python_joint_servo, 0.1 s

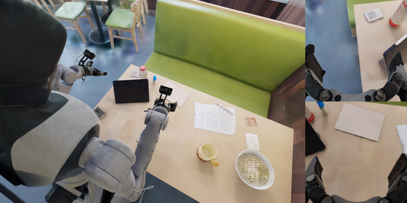R joints -90 -79 93 -127 -77 -3 63, 454 -252 198, 81 10 -58, 13 -99 1, 121. L joints 88 -84 -94 -126 77 -6 -63, 463 252 221, 81 -11 -57, -12 -99 2, 121. Camera -3 -379 993, 45 22 -86, 46 -89 1
right.servo_j([-1.571, -1.378, 1.631, -2.210, -1.348, -0.048, 1.099])
right.gripper.move(0.121)
left.servo_j([1.540, -1.472, -1.645, -2.192, 1.348, -0.105, -1.107])
left.gripper.move(0.121)

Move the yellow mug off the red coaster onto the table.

right.servo_j([-1.582, -1.363, 1.662, -2.212, -1.316, -0.073, 1.101])
